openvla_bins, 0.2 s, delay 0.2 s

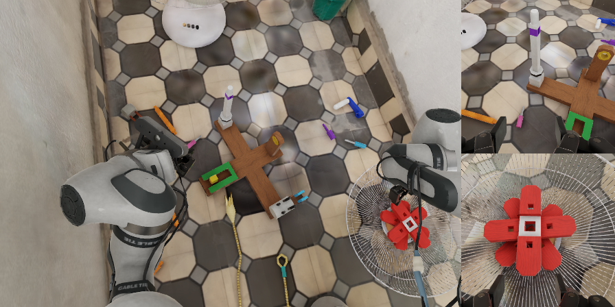R 552 140 925, 17 66 73, -85 47 -23, 62. L -130 -21 764, 35 -29 89, 80 59 -12, 60. Camera 1003, 8 -29 -95

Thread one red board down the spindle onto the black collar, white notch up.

128 128 128 128 128 128 177 128 128 128 128 128 128 172
